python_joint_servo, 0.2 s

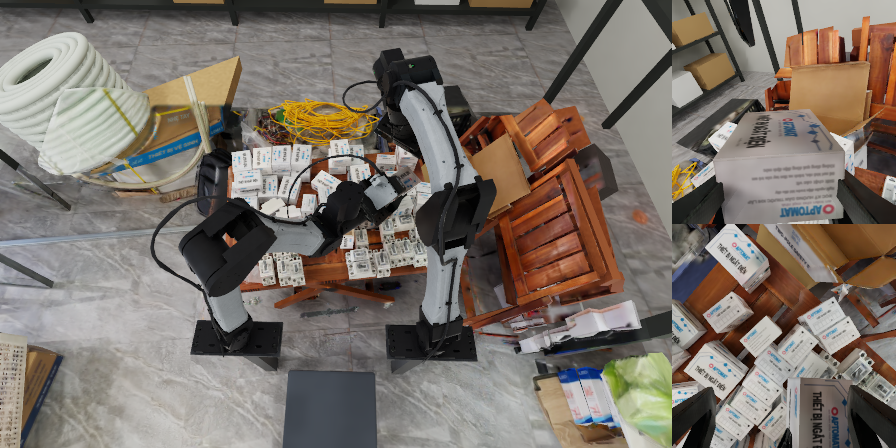R joints 17 117 130 -93 17 55, 402 -161 241, 25 -24 -94, -64 -77 3, 77. L joints -48 100 45 45 1 15, 327 -140 174, 64 -75 -17, -76 -60 -25, 50. Camera -154 -7 869, 48 1 -88, 2 -100 0
right.servo_j([0.293, 2.041, 2.273, -1.629, 0.304, 0.956])
right.gripper.move(0.077)
left.servo_j([-0.843, 1.747, 0.786, 0.790, 0.013, 0.260])
left.gripper.move(0.050)

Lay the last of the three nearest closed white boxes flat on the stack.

right.servo_j([0.306, 1.924, 2.143, -1.658, 0.290, 1.067])
right.gripper.move(0.078)
left.servo_j([-0.858, 1.852, 0.700, 1.137, -0.046, 0.050])
left.gripper.move(0.045)
